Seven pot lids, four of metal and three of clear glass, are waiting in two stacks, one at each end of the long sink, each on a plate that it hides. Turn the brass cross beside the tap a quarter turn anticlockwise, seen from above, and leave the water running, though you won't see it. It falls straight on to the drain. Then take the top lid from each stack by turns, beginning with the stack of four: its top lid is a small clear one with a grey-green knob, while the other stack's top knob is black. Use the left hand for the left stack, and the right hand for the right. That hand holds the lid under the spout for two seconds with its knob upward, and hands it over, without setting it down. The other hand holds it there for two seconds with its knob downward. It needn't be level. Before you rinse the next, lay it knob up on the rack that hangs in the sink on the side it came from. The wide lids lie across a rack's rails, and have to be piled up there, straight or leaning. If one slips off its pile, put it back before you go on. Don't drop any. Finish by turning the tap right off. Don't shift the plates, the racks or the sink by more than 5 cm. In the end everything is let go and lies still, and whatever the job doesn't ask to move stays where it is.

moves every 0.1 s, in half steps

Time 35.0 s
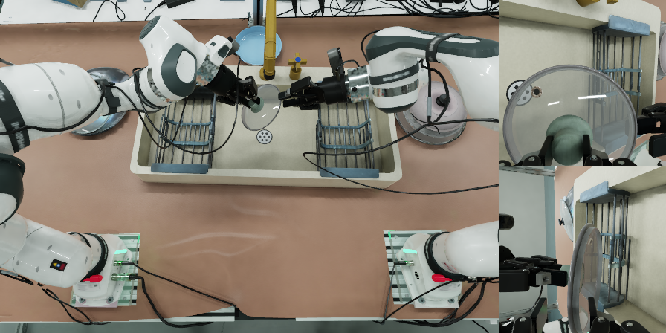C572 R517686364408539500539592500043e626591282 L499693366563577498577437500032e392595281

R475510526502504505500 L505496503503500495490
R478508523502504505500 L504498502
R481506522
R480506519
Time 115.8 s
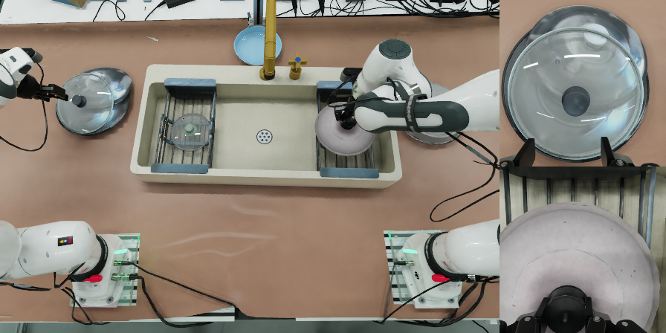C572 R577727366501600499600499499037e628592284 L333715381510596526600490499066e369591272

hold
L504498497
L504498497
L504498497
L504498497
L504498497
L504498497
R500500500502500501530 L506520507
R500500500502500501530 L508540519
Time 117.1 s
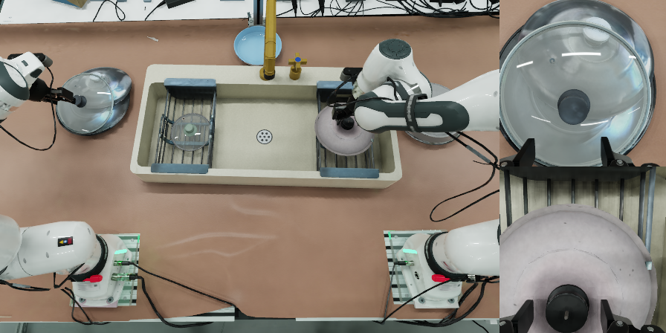C572 R577726367501600500600499499067e628591283 L335724384510596525600491499066e368593280

R501414483 L517582559
R500396476 L515578558
R499418475 L510556545
R498424472 L507534532
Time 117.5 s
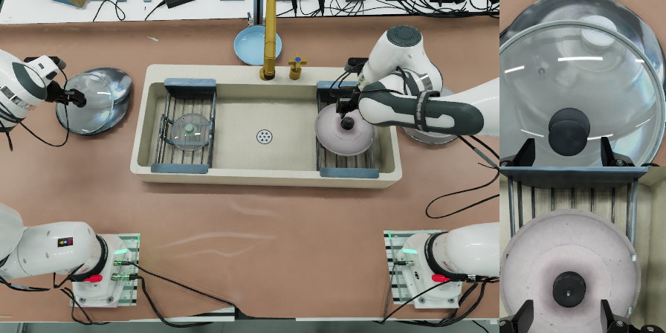C572 R577714366502600501600498499067e628589275 L336734390509597524600491499066e367597291

R498438472 L505514522
R499444475 L506502516506498501500
R499458479 L507498514506498501500
R497462483 L507500508
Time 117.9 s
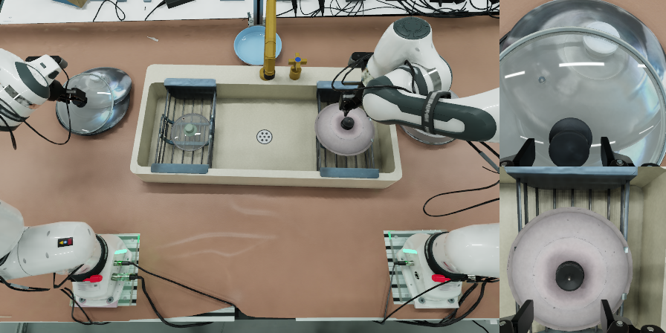C572 R577707364503600502600497499067e629589268 L336735392509596526600491499066e367598293

R497466483496500505500 L507502503
R497468483496500505500 L503504499
R497470483496500505500 L500506496
R496472485496500505500 L500506496
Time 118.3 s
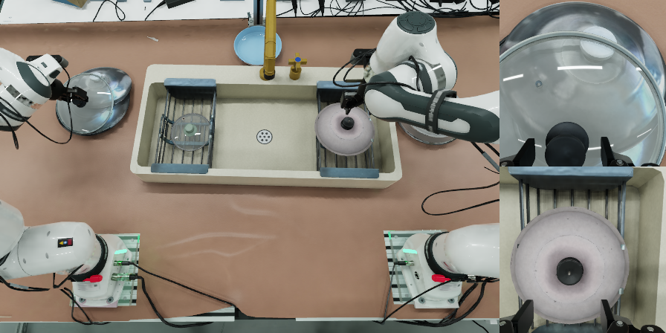C572 R577703363503600501600497499067e629588266 L337735393509596527600491499066e367598293

R496474485496500505500 L500504496
R494474484496500505500 L500504496
R494474484497500505500 L500502496
R496480485497500505500 L500500496
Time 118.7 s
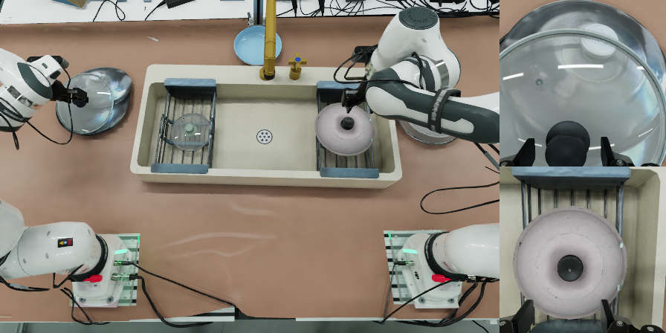C572 R577700363504600501600496498067e629588264 L337736392508596527600491499066e367599293

R496486485497500505500
R498490486496500505500
R497494488495500506500
R497496488495500506500
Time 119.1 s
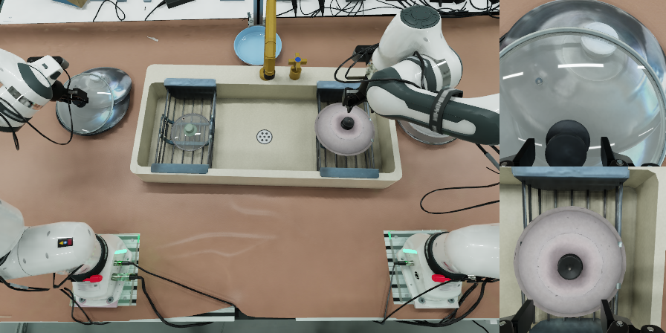C572 R577699363503600501600497498067e629588263 L337736392508596527600491499066e367599293

R497496488496498505500
R498496490
R497496492
R498496495
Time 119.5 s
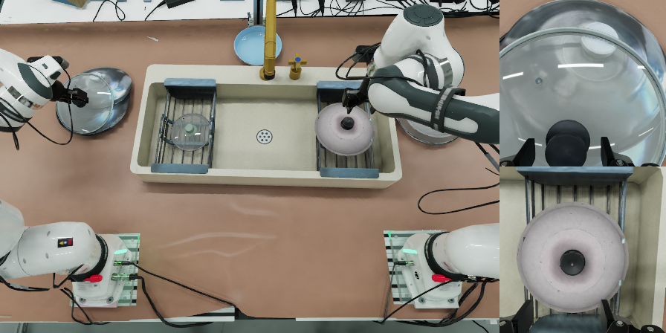C572 R577698361502600499600498499067e630588263 L337736392508596527600491499066e367599293

hold
hold
hold
hold
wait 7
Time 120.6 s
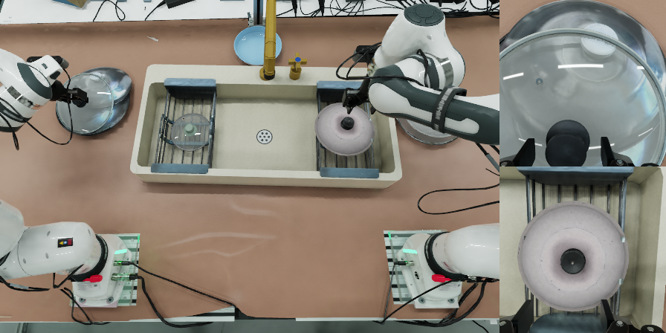C572 R577698361502600499600498499067e630588263 L337735392508596527600491499066e367598293

hold
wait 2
L500500500500500500460
L500500500500500500460
L500500500500500500460
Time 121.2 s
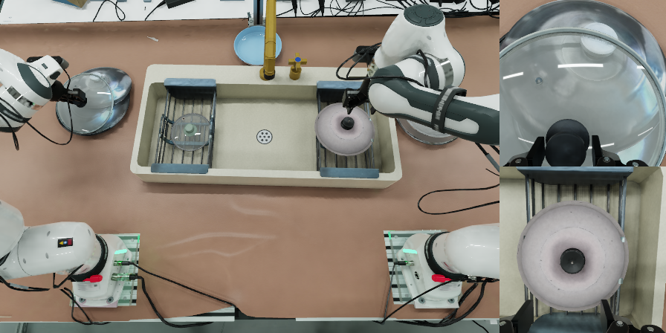C572 R577698361502600499600498499067e630588263 L337735392508596527600491499041e367598293

L500500500500500500460
L500500500500500500466
L500500500500500500468
L500500500500500500468
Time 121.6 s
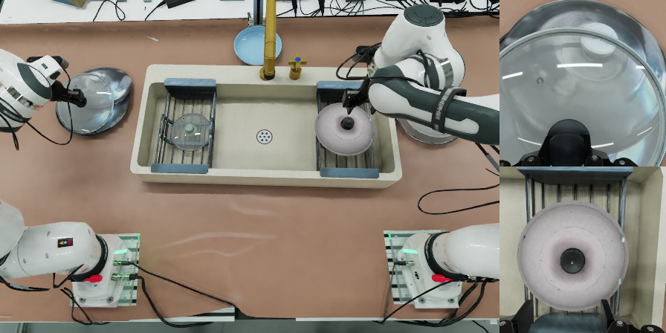C572 R577698361502600499600498499067e630588263 L337735392508596527600491499032e367598293

L500500500500500500468
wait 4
L502482501496500500490
L501464503490500502490
L502434505482500505490
L499408511479500508490
L496388518478498509490
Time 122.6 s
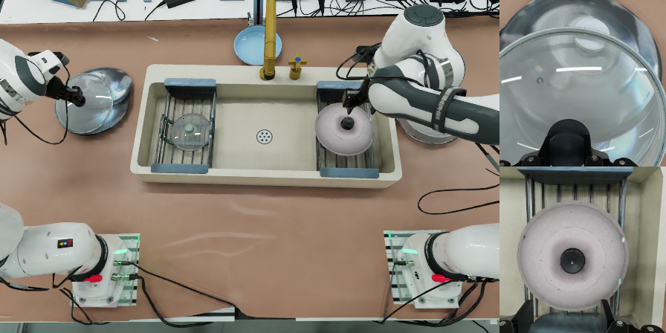C572 R577698361502600499600498499067e630588263 L338730391508598518600493498032e368597290

L494378522477498511490
L501382521477496511490
L508388517477496511490
L523400513480496510490
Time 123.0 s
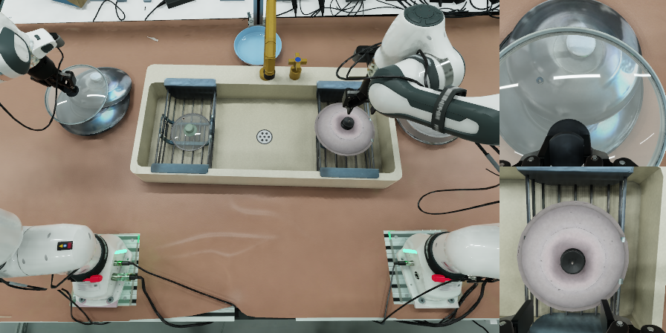C572 R577698361502600499600498499067e630588263 L341714391505600507600495497032e369595285

L536410508482496509490
L550426502488496507490
L562436496491496505490
L570448491494496504490
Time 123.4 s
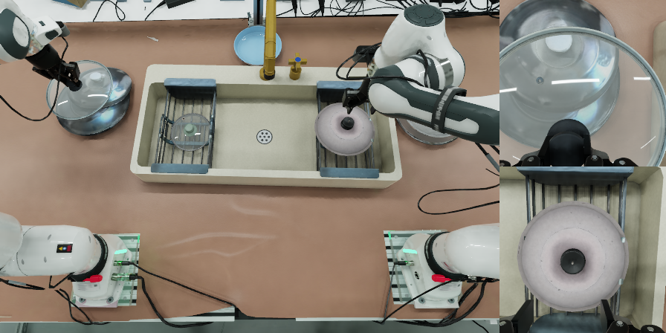C572 R577698361502600499600498499067e630588263 L351705390505600501600495497032e371593282

L575454487496496503490
L576460485
L578464479499496502490
L580464476500496500490
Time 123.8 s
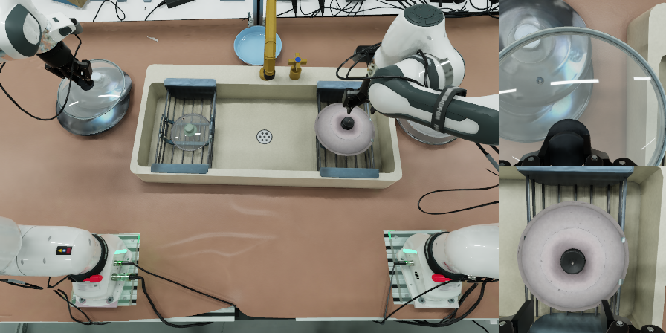C572 R577698361502600499600498499067e630588263 L363702388506600500600494497032e373592277

L583464473498496499490
L585462474499494497490
L589462476500494496490
R486494502500500513476 L593462477503494495490
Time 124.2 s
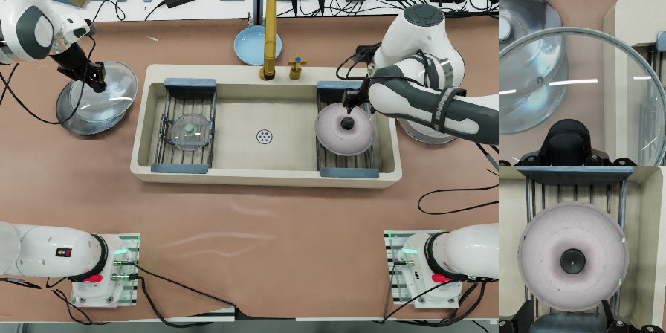C572 R577698361501600500600499499066e630588263 L376698384508600499600492496032e375591272

R471484504501500527476 L593462477503494495490
R461476504500502538477 L593464477501492494490
R459468503500502542493 L593462477501492494490
R458464500502502543500 L593462477501492494490
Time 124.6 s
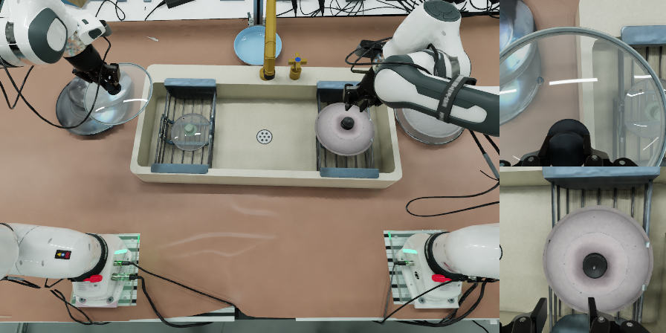C572 R571696364484599499599516499043e631588262 L390695380510599499599490496032e376590268

R456462495502500543500 L593462480501494494490
R452462493502500543500 L594462478501494494490
R453462491502500543500 L594462478501494494490
R452462493502500543500 L594462478501492494490
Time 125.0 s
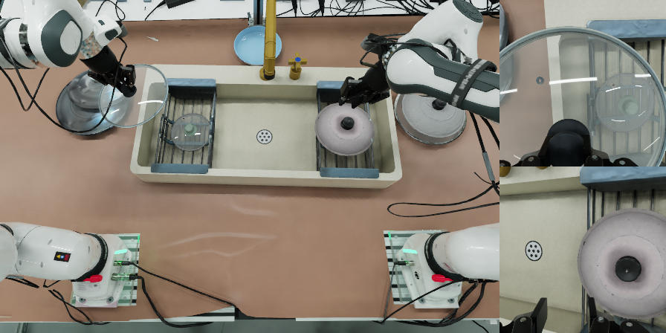C572 R565691364463593500593537499042e633588261 L403692376513599499599487496032e378590264

R452462493501502545500 L593462480501492494490
R452460495501502545500 L593460480499492493490
R452460495501500545500 L593460480499494493490
R452460495502500543500 L595460481499494493490
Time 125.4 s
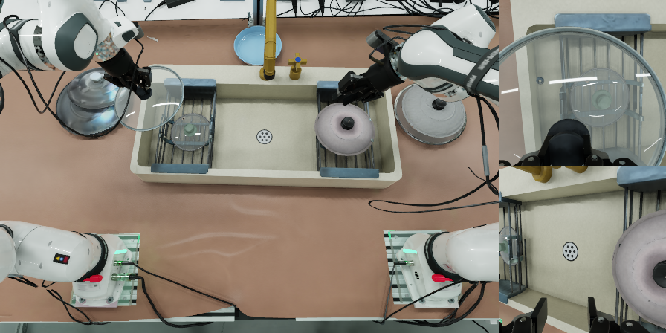C572 R558687365443582501582557499042e634588261 L417690372516599499599484496032e379590262

R452460495502500543500 L596460484499494493490
R452462495501500545500 L597462486500494491490
R449462496501500545500 L600462490500494491490
R449462496498498546500 L602466495501492489490
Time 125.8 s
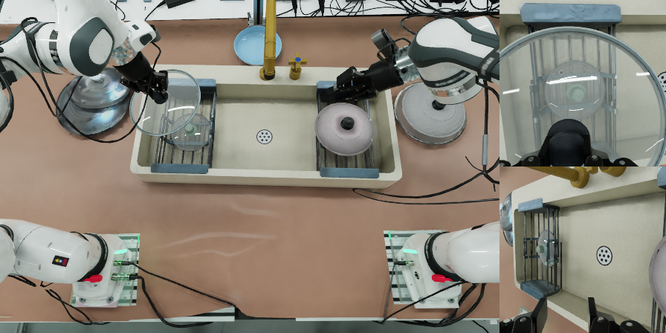C572 R552682366427568503568573500042e636588261 L430688368518598498598481496032e380590260

R447462495498498546500 L605468503502492487490
R445464499496498547500 L608472509502492486490
R444466502496496547500 L609476514502494486490
R443468504496496547500 L610482519501494485490
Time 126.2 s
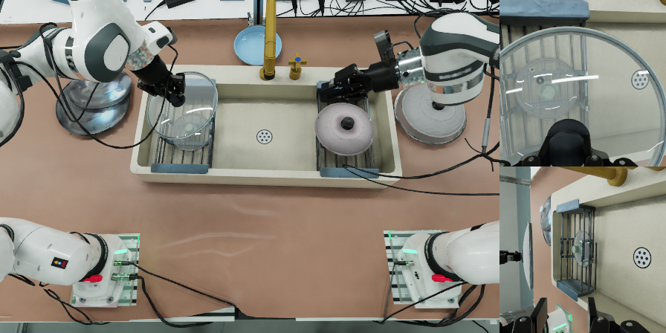C572 R546676365414551503551586500042e636588263 L444686365524597499597476496032e381590260

R444468507498496546500 L615490523499494484490
R457478506497498534500 L617494529499492484490
R469486505499498522500 L621498530497492483490
R479488503498498513500 L621498530497494483490
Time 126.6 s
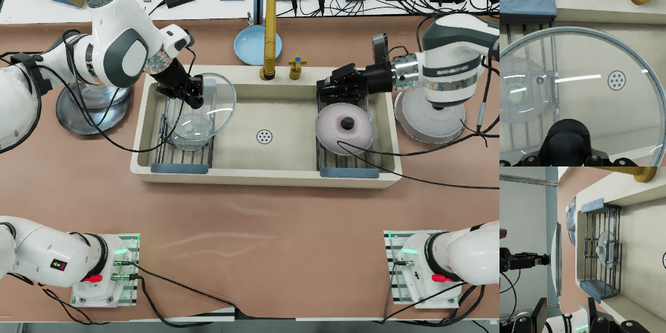C572 R542675366408539503539592500042e635588267 L457687364530595499595470496032e383590263

R481486502498498508500 L622498531497494483490
R483486503498498508500 L622496531497494483490
R483486503498498508500 L623494529498494481490
R487488505499498506500 L624494528498494481490
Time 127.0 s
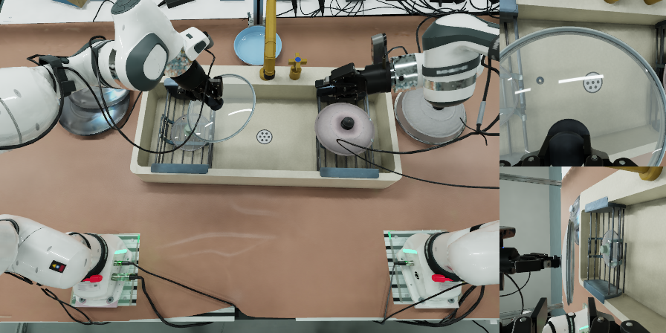C572 R540673366407536503536593500042e635588268 L472689364537593499593463496032e386591269

R490494506 L624496528498494481490
R495498506 L595492527498492486490
R496502505 L591492527497492488490
R499504502 L585490527497492488490
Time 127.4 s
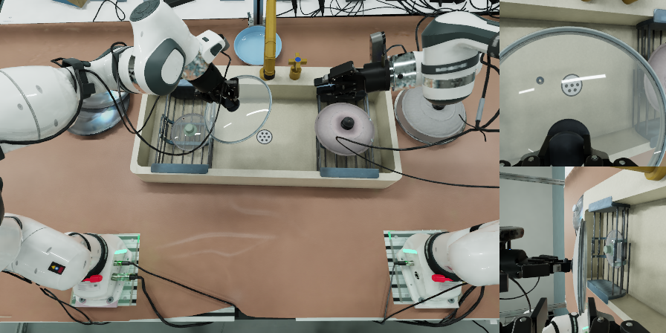C572 R539673366406535502535594500042e635588269 L483691364541591499591459496032e389592273

L585488527497494488490
L572488525496494489490
L568488525496494489490
L563488525496492489490
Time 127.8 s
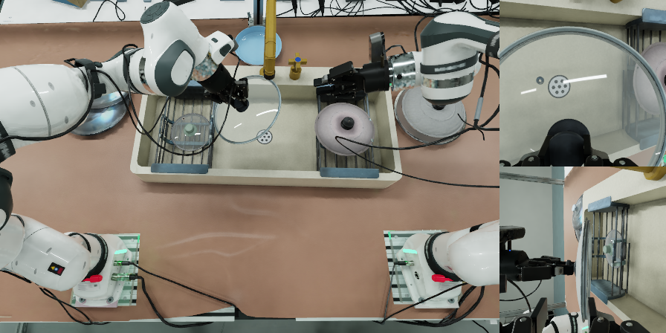C572 R539673366406535502535594500042e635588269 L489691364544590499590456496032e391593276

L560488524496492489490
L558488523498494490490
L556488522497494492490
L553486523497494492490
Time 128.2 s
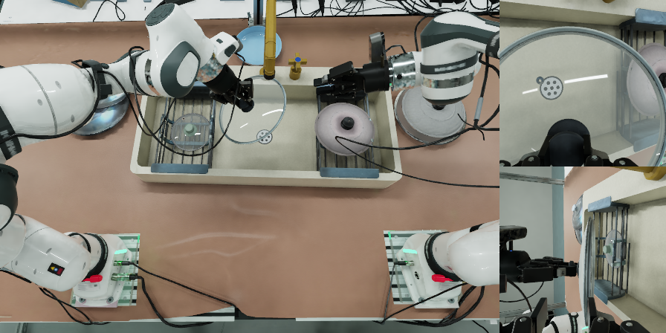C572 R539673366406535502535594500042e635588269 L493692364546589499589454496032e392594278

L553486523495494491490
L552486525496492489490
L546488524497492492490
L542488524497494492490
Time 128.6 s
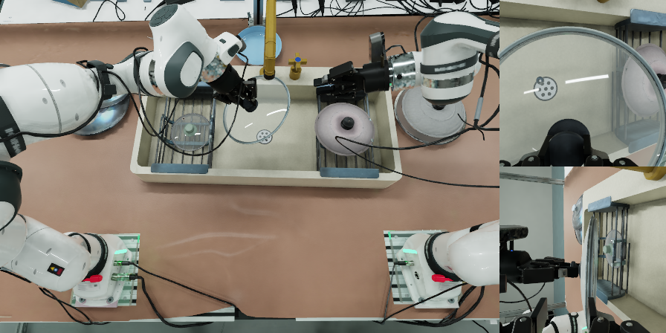C572 R539673366406535502535594500042e635588269 L496692365547588499588453497032e393594279

L536486522496494494490
L534484523496494494490
L534484523498494495490
L532484522498494495490
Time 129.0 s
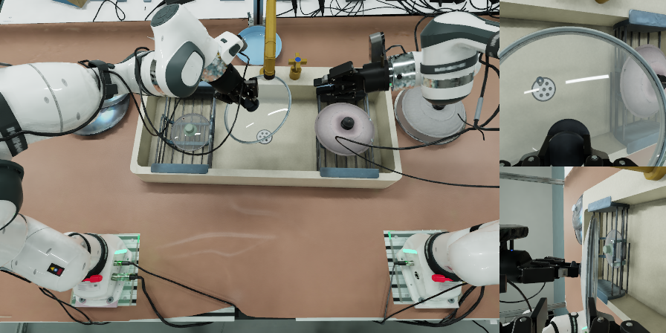C572 R539673366406535502535594500042e635588269 L497692365548588499588452497032e393595280

L531488519498494495490
L522492515
L512496512
L502498505
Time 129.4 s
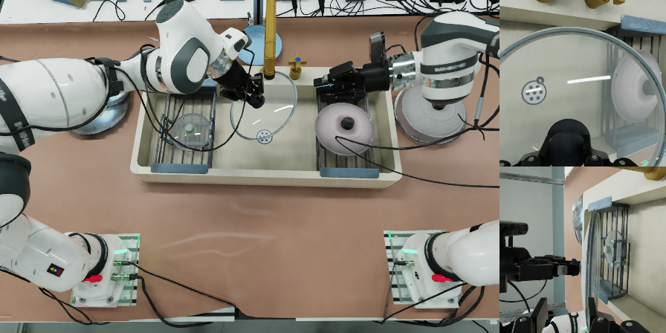C572 R539673366406535502535594500042e635588269 L501691367550587499587450500032e395596282

L496498503
L494496499
L495496497
L495498496
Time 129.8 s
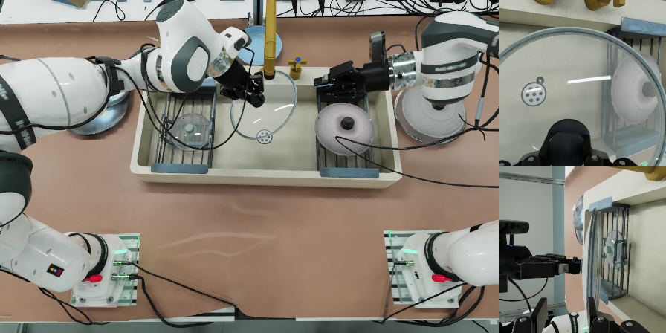C572 R539673366406535502535594501042e635588269 L501690368550587499587450500032e395596282

L495498496
L495498496
L495498496
L495498496
L495498496
L495498496
L495498496
L494500495
L494502495
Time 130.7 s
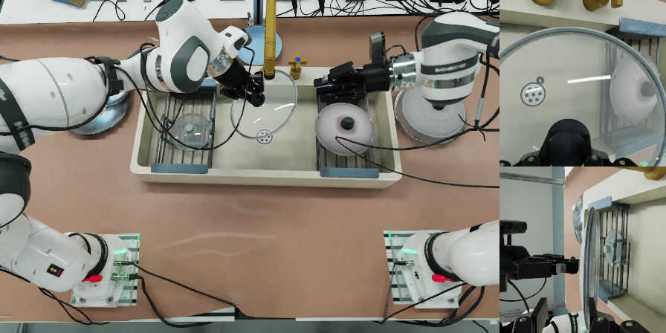C572 R539673366406535502535594500042e635588269 L501690368550587499587450499032e395596282

L494504495
L495504497
hold
hold
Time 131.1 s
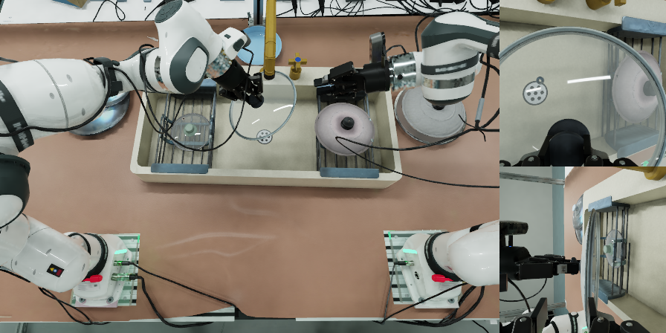C572 R539673366406535502535594501042e635588269 L500690367549587499587451500032e394596281

hold
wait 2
R477508502 L499500502501502489490
R454516503 L496502500499500479490
R432524503 L490504502500502471490
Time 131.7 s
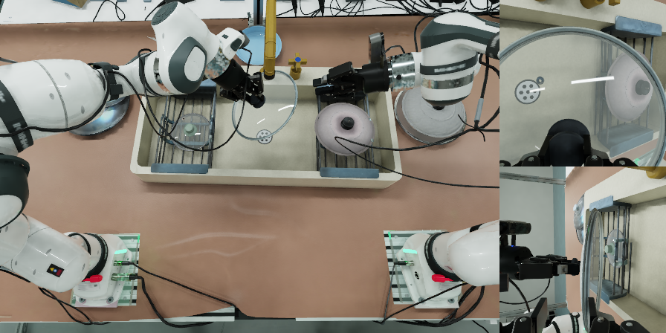C572 R538673366406535502535594500042e635588269 L501690367555583498583445501032e394595281

R415536506 L481508502503502470490
R411542511 L480508504503502479490
R412542518 L484504501505502489490
R420538524 L494498499504502495490
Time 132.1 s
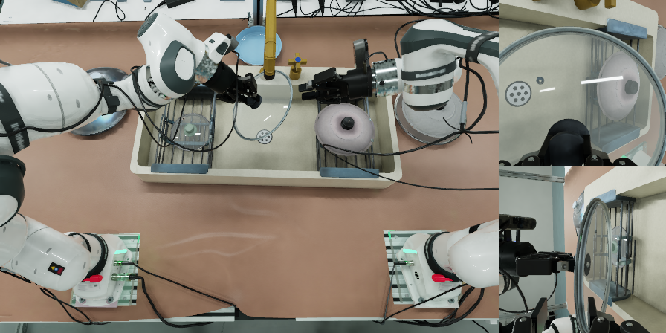C572 R528676363406535502535594500042e632589272 L498691367564577499577436502032e393595280

R430536527 L500494500
R446528525 L503494499
R460522523
R470516521
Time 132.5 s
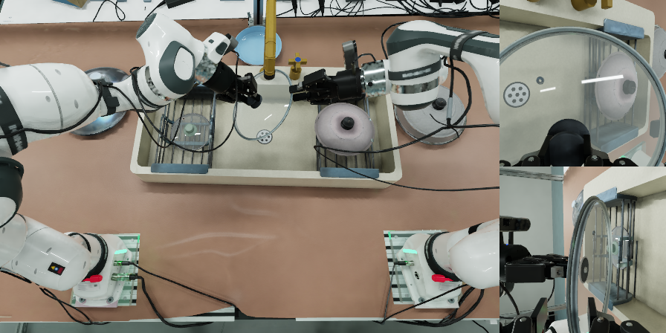C572 R524678364406535501535594499042e630589276 L499691367564577499577436500032e392595280

R475514519
R478512518
R479514517
R483512512500500500460
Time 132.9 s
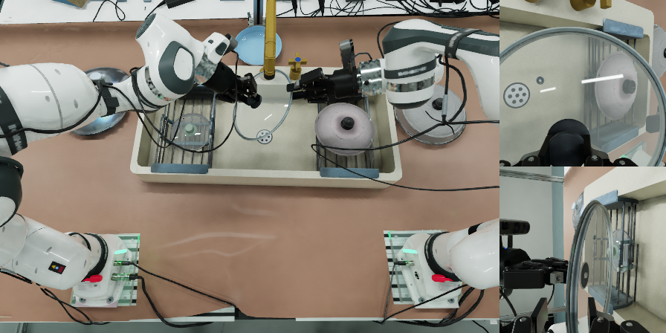C572 R521679366406535502535594500042e629590277 L499691367564577499577436500032e392595280

R490508506500500500460
R496504503500500500460
R503498499500500500476
R504494497500500500492
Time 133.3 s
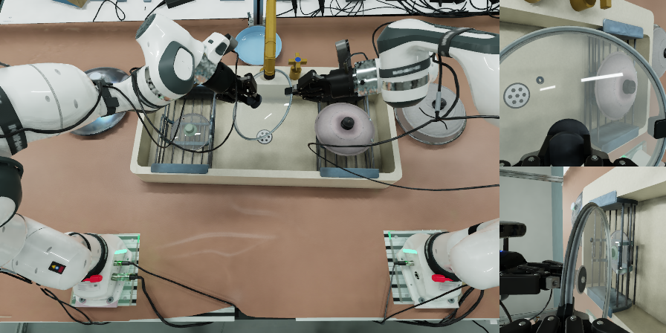C572 R520681367406535502535594500004e627591280 L499691367564577499577436499032e392595280

R504494495
R504494495
R504494495
R504494495
R504494495
R504494495
R504494495
R504494495
R504494495
R504496495 L500502500497500501533
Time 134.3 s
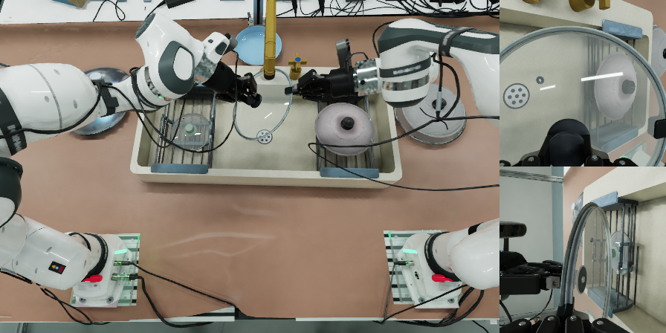C572 R520680367406535502535594500004e628590280 L499690367564576500576436499032e392594280

R504498495 L500504500497500501533
R504498495 L500504500497500501533
R502496496 L498506499497500501525
R499492497 L498508499497500501513
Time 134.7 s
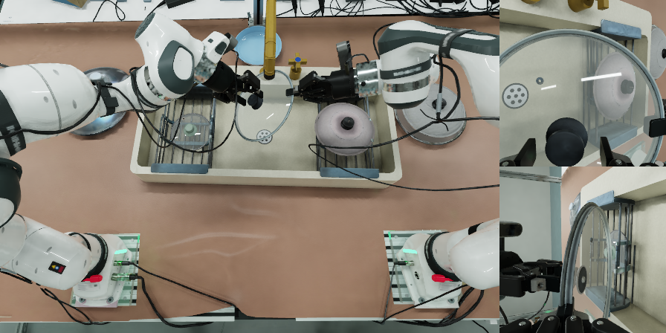C572 R521681367407536502536593500004e628590279 L499690367565576499576435499065e392594279

R497488501 L498508499
R497490501 L499508502
R497494501 L499508502
L498506504
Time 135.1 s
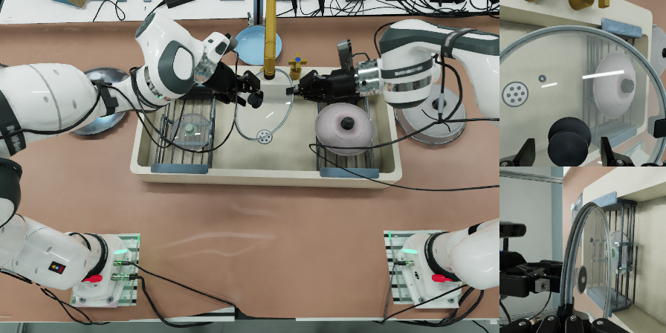C572 R521680367407536502536593501004e628590278 L499690367565576499576435500065e392594279

L498506504
L498506504
L499506502
L501506503
L486486502
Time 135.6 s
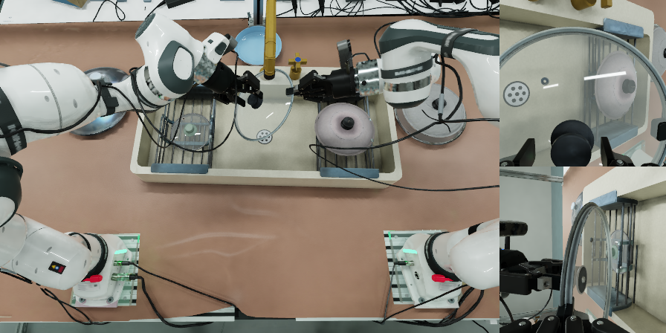C572 R521680366407536502536593500004e628590278 L498691367565576499576435501065e392594280

L470464503
L454446503
L445430500
R520488490499492493497 L440422496
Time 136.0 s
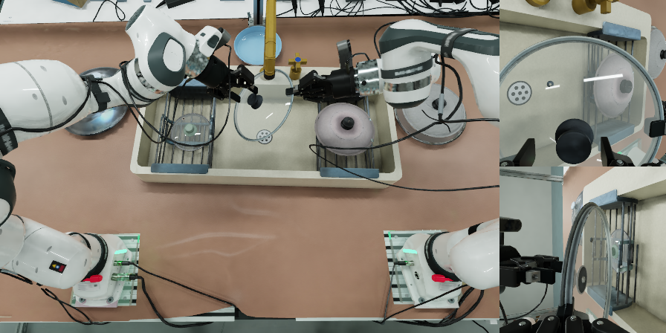C572 R521680366407536501536593500004e628590278 L494685369565576498576435502065e390593277

R542474476500486487497 L437422492
R559456464500480480497 L436428490505502504500
R570440456502478477497 L433432488504502506500
R569432447506474474497 L433436488504500506500
